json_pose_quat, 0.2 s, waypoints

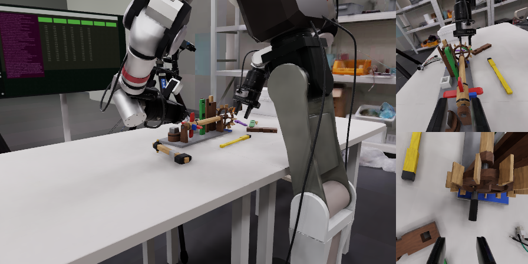R 275 -229 68, 11 43 -90, 95 23 22, 39. L 243 140 127, 18 -96 -23, -96 -12 -25, 28. Camera -592 821 316, 72 -66 -24, -68 -74 0
{"right": {"position": [0.275, -0.229, 0.068], "rotation": [0.088, -0.584, -0.780, -0.208], "gripper": 0.039}, "left": {"position": [0.243, 0.140, 0.127], "rotation": [0.331, 0.535, -0.575, 0.524], "gripper": 0.028}}

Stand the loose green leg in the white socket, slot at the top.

{"right": {"position": [0.271, -0.240, 0.062], "rotation": [0.041, -0.531, -0.838, -0.118], "gripper": 0.040}, "left": {"gripper": 0.027}}
